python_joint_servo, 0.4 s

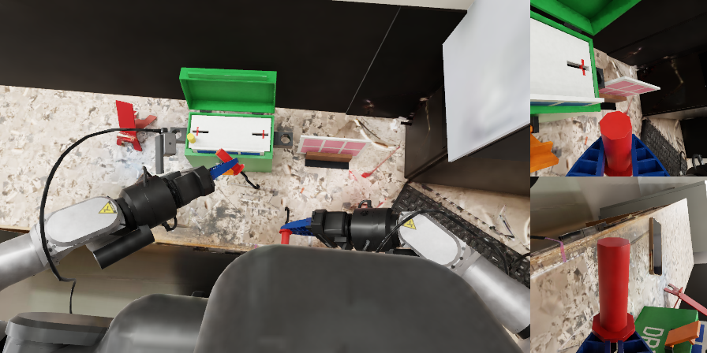R joints -12 -52 44 -106 77 -41 -72, 222 -26 105, -3 86 -51, 24 50 83, 5. L joints -5 74 -44 -127 -42 4 -62, 335 109 203, 59 -71 -38, -10 -53 84, 19. Camera 125 17 914, 26 2 -97, 8 -100 0
right.servo_j([-0.217, -0.915, 0.767, -1.849, 1.338, -0.722, -1.251])
right.gripper.move(0.005)
left.servo_j([-0.085, 1.294, -0.766, -2.208, -0.735, 0.067, -1.083])
left.gripper.move(0.019)

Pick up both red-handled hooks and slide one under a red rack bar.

right.servo_j([-0.180, -0.886, 0.722, -1.783, 1.223, -0.756, -1.288])
right.gripper.move(0.000)
left.servo_j([-0.224, 1.307, -0.909, -2.272, -0.701, 0.257, -1.022])
left.gripper.move(0.000)
